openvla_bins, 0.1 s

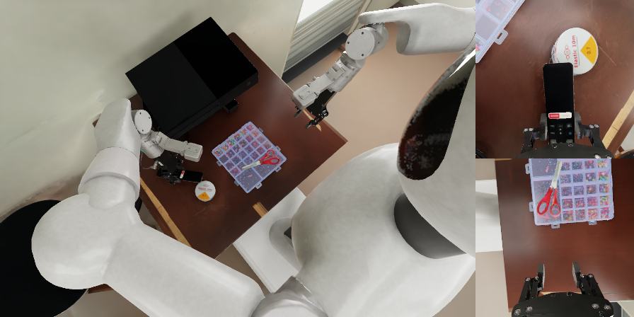R 204 -124 708, -31 51 80, -62 -75 24, 41. L -200 51 779, 27 55 79, -19 84 -52, 38. Camera 800, 0 -30 -95

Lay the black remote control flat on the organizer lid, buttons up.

128 128 128 128 128 128 152 133 125 117 128 129 128 92
